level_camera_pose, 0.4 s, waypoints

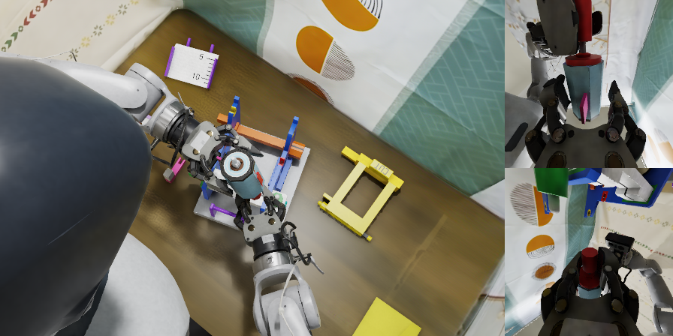R 0 909 285, -23 16 96, -95 19 -26, 26. L -13 823 283, 81 8 -58, 59 -11 80, 73. Camera 1105, 0 94 33, 100 0 0
R500727321477516596405519474026 L497706321581508442559489580073

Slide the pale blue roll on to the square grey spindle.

R500728321478517596405519474000 L497706320580507441559489580076
